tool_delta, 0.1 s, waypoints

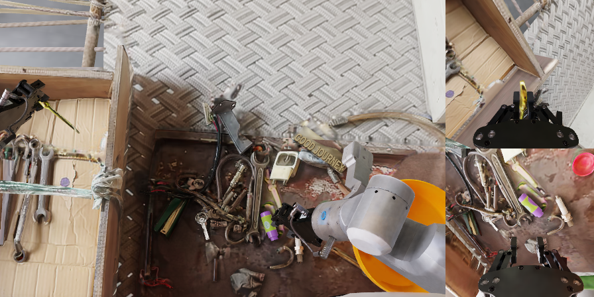R 108 871 142, -34 94 10, 80 34 -50, 27. L -296 760 325, 23 80 55, 56 -57 60, 10. Camera 988, 0 95 31, 100 0 0

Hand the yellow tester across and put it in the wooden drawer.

R492516514490504510501 L542472507507510487490
